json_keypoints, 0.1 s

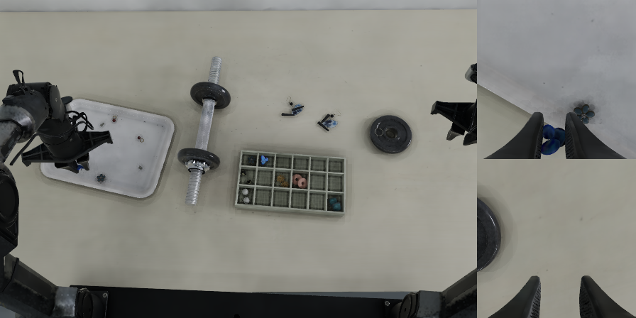R 347 -423 107, 3 -1 -100, -33 -94 0, 26. L 286 347 62, -13 3 -99, 34 -94 -7, 15. Camera 0 2 855, 36 2 -93, 3 -100 -1
{"right": {"points": [344.3, -421.4, 226.5, 355.0, -401.0, 106.5, 339.8, -444.3, 106.6]}, "left": {"points": [301.3, 344.0, 181.4, 292.1, 330.8, 61.2, 280.4, 363.4, 63.6]}}

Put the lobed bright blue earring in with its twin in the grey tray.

{"right": {"points": [344.4, -421.4, 226.3, 354.9, -401.2, 106.3, 339.9, -443.9, 106.4]}, "left": {"points": [300.7, 339.0, 188.6, 291.3, 328.3, 68.5, 281.5, 356.1, 70.4]}}
